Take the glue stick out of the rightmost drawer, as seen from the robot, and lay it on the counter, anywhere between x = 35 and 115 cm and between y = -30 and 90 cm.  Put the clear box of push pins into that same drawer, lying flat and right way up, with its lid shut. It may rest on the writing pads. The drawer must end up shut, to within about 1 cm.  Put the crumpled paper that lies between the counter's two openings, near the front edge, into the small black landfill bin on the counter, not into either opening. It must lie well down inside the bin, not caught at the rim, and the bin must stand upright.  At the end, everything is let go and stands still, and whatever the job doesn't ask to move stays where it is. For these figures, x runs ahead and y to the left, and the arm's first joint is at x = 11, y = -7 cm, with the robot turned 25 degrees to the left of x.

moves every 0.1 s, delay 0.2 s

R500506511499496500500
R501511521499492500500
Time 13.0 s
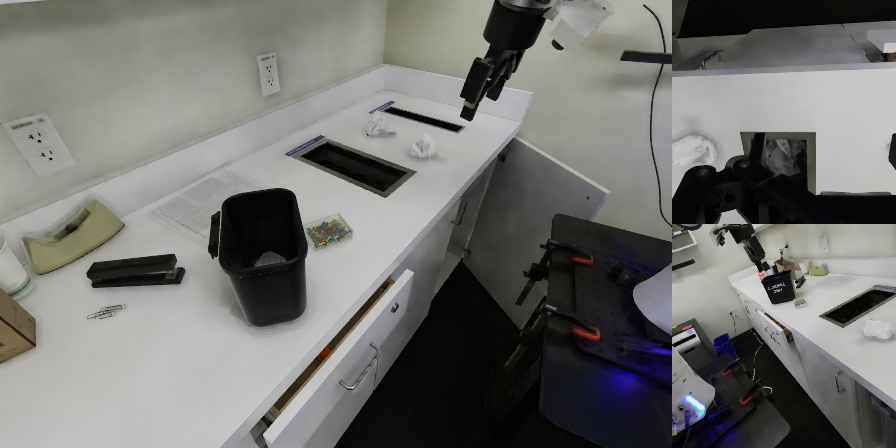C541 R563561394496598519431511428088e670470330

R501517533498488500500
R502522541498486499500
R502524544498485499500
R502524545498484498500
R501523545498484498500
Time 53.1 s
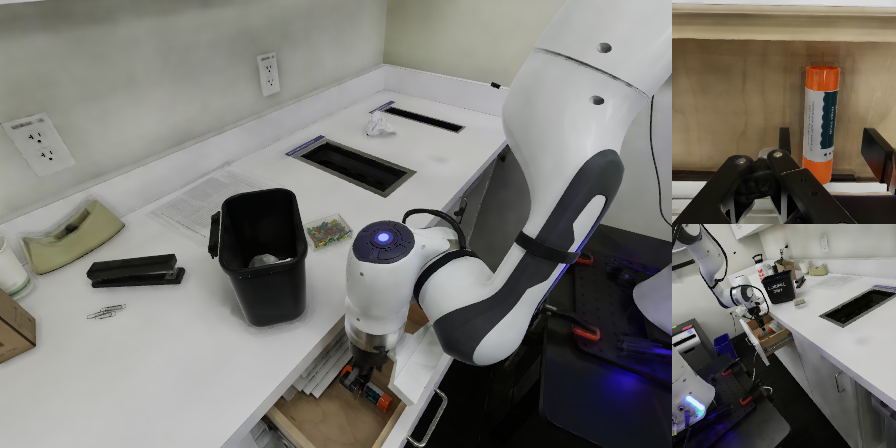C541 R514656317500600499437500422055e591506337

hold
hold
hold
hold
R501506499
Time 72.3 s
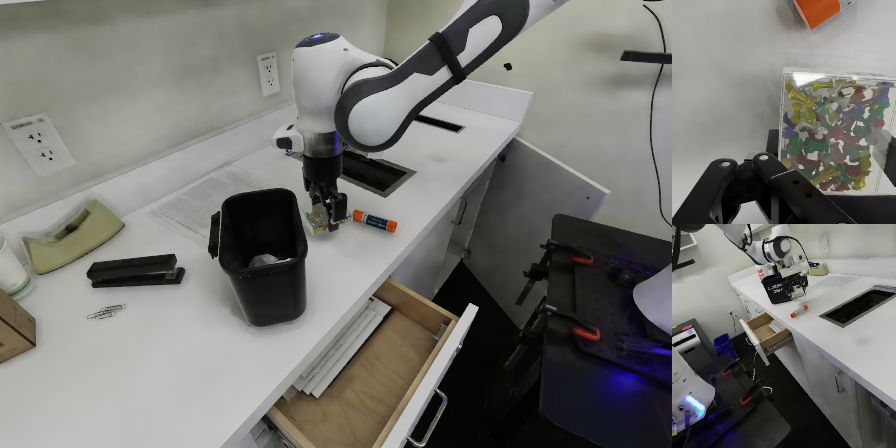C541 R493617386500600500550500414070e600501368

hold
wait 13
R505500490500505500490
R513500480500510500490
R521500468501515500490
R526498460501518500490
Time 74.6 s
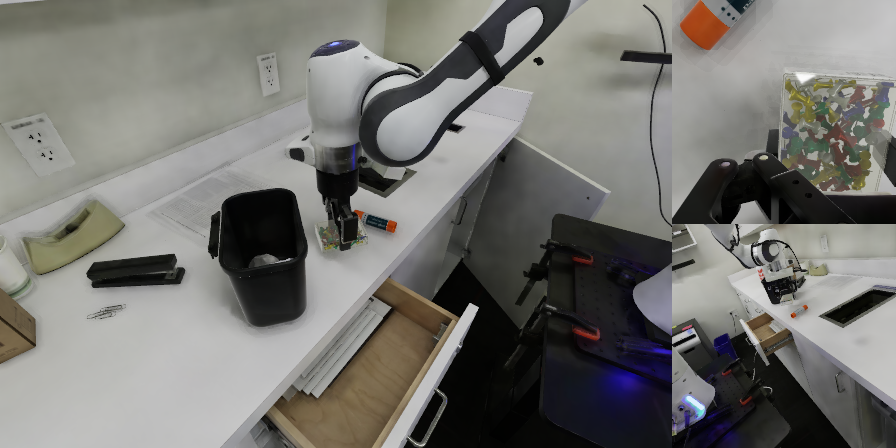C541 R504617367501600498525498403070e606492360

R534495463502522501490
R533495463502522501490
R532495462502521501490
R532495462502522501490
R531496462502522501490
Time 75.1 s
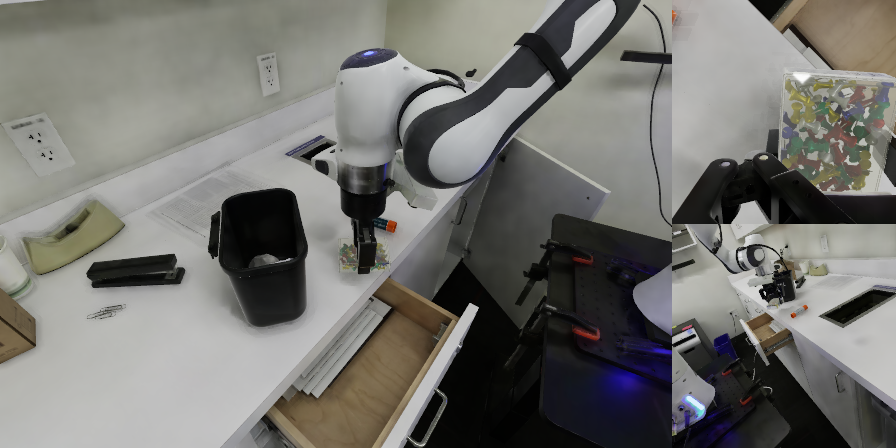C541 R513617354501600499502499400070e612486354

R530501463502523501490
R528505464502524501490
R524515467501526501490
R521524470501527502490
R514533477501526502490
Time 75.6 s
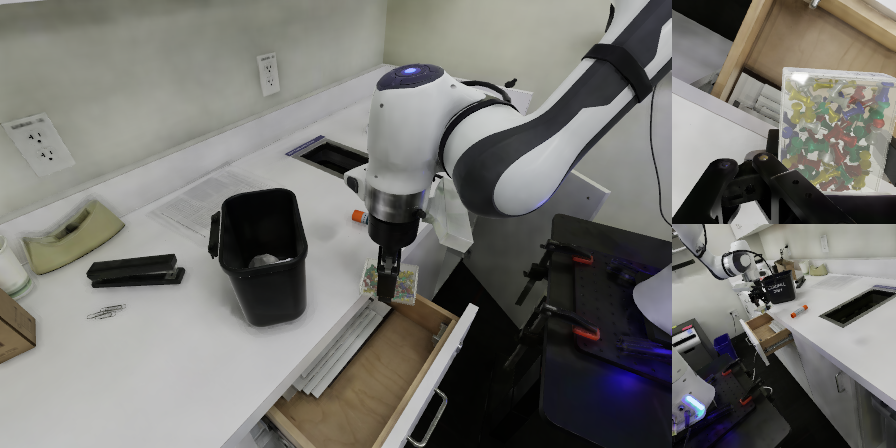C541 R524620339502600499471500404070e615482347

R509539483501525501490
R503545488501523501490
R498550491501521501490
R496553493502517501490
R495554494502513500490
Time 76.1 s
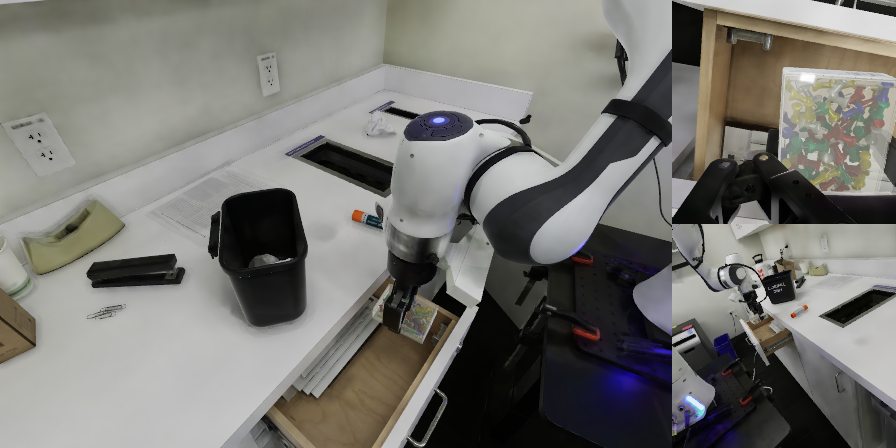C541 R529631333501600498446499416070e611485345

R493554496502508500490
R490553497502505501490
R489550498502502501490
R489546498
R490540498
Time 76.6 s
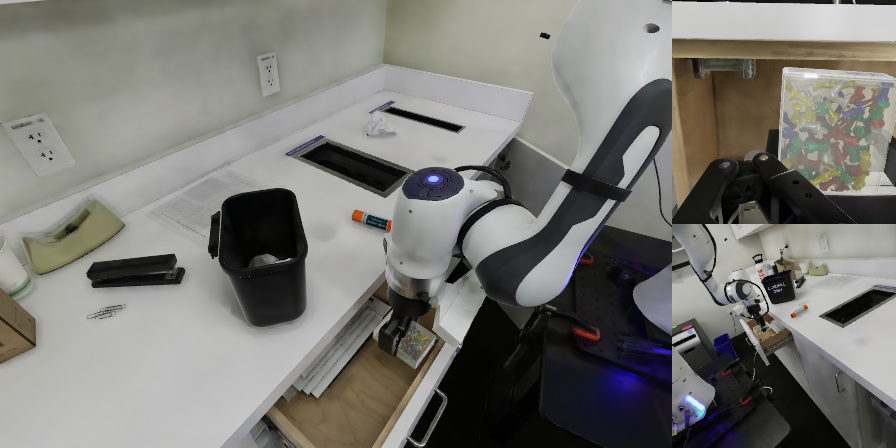C541 R530649332501600499437500422070e601493344

R490528498
R490524498
R491520497
R491519497
R493519497
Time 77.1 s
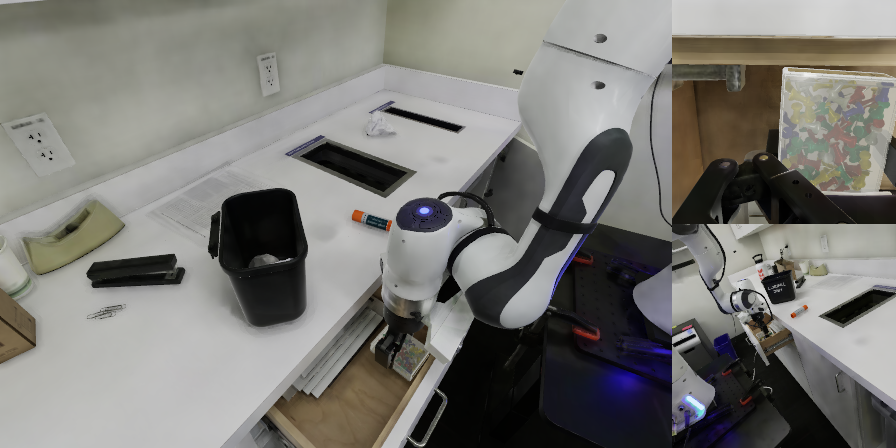C541 R529659332501600499437500422070e595501343

R493516498
R493515498
R493515498
R494515498
R494516498
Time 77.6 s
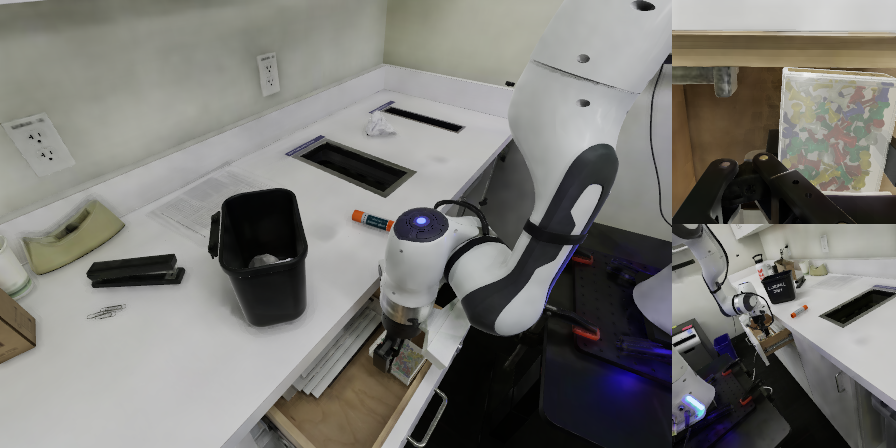C541 R529662332501600499437500422070e593504343

R494514497
R494511497
R494508497
R494507498
R494506498501500501518
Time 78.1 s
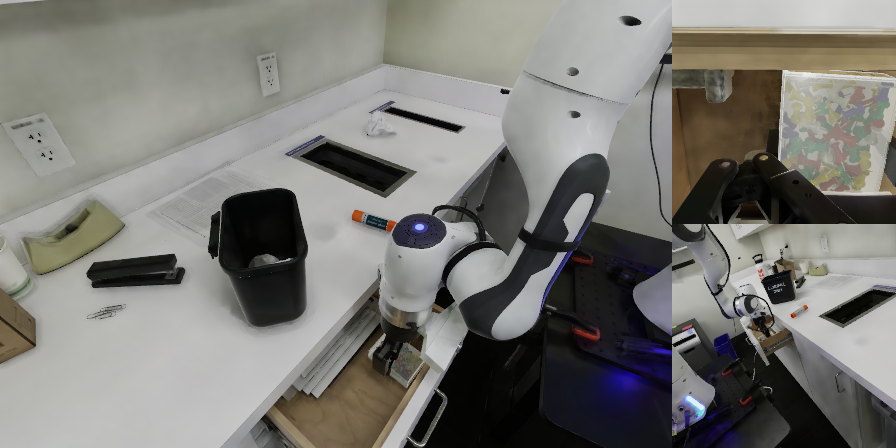C541 R529665332501600499437500422070e591506343

R495506498501500501518
R496506498501500501518
R497505498501500500512
R499504499
R500502500
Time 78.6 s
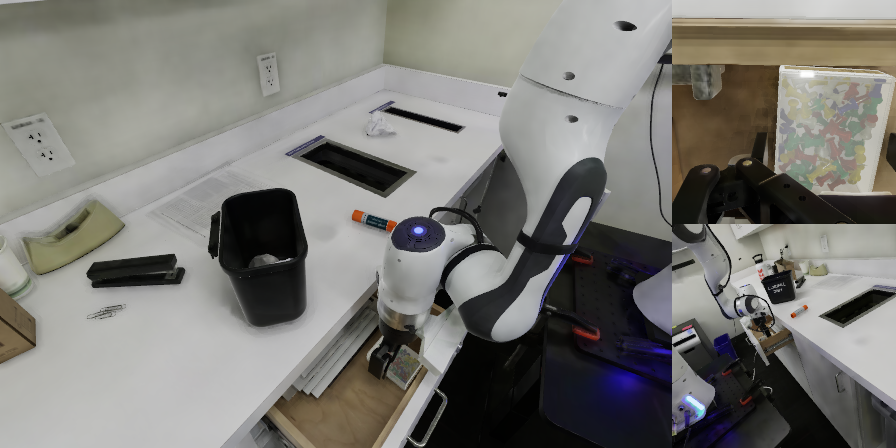C541 R528666332500600500437500422088e591507343

hold
hold
hold
hold
hold
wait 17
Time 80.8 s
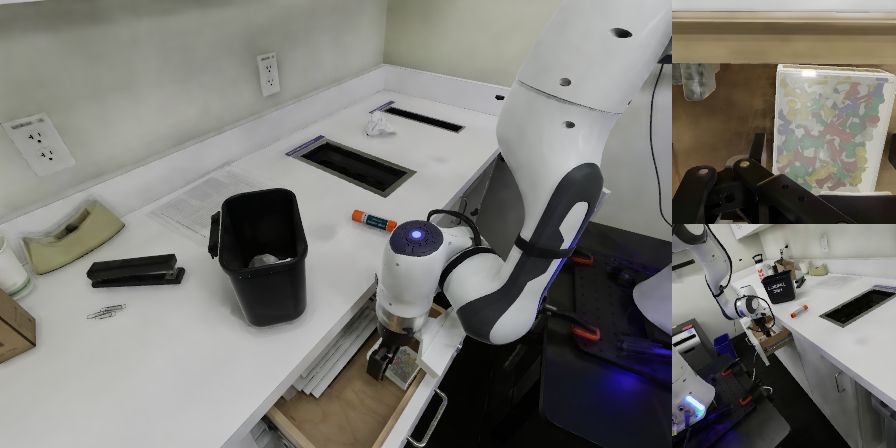C541 R528666332501600500437500422088e591506342

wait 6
R499486500
R499471500
R501449499501500501500
R504432498502500502500
R509423494502500503500
R513420490503500503500
R519436481503501503460
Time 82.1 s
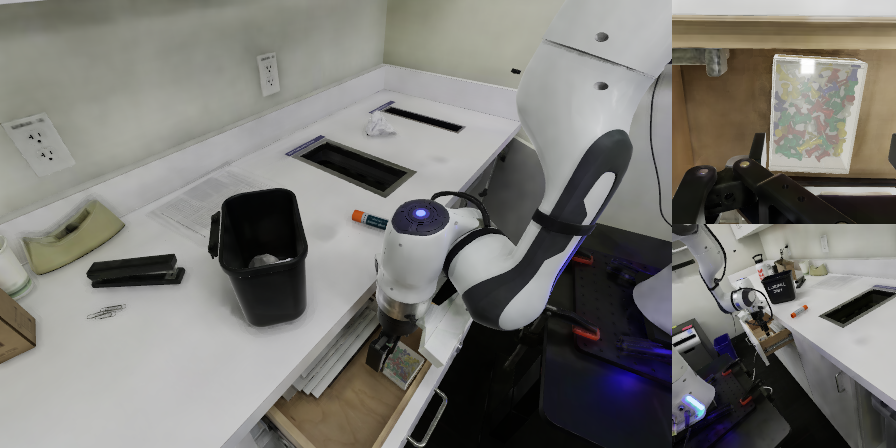C541 R526651331499600501438500422088e598497342

R523452472503502504460
R526474462503503504460
R526489457503503503460
R523498456503502504460
R519501458502502505460
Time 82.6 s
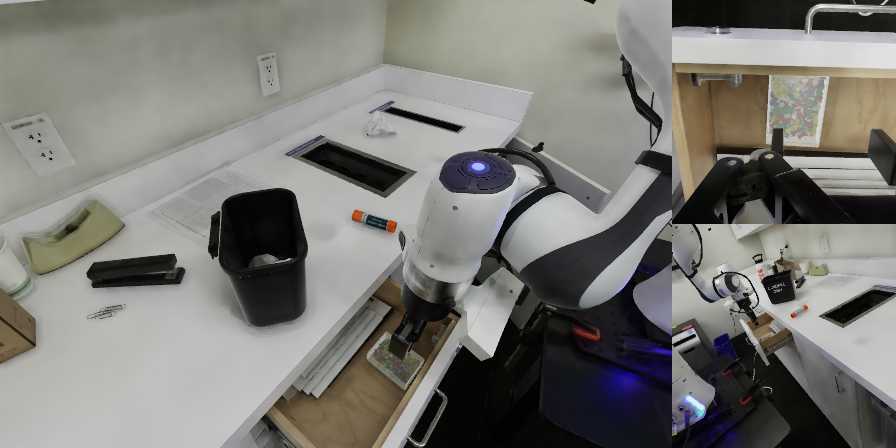C541 R535633319495600506439501421049e613484336

R516501458502502506460
R515501458502503506466
R514501458502503506476
R514503457501503506486
R511513461501502507500
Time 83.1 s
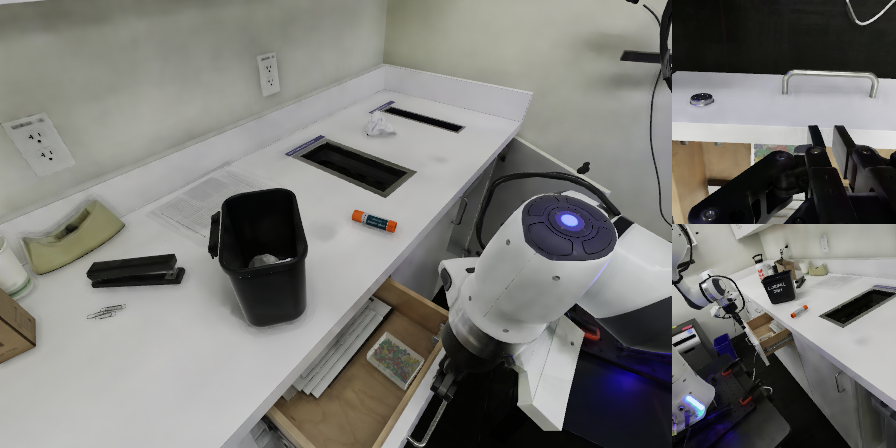C541 R543634306492599510439503421004e616482329

R508522466501502507500
R502535477501502506500
R497546485501502505500
R492554491501502505500
R488558494501502505500
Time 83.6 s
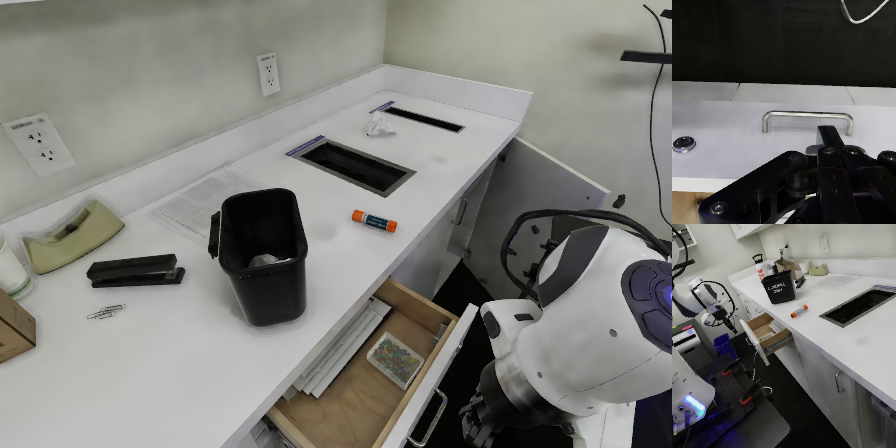C541 R549640295486598513438502421000e616485320

R485559494501501505500
R484559493502501505500
R479550496502501506500
R475541499501500506500
R470528503501500505500
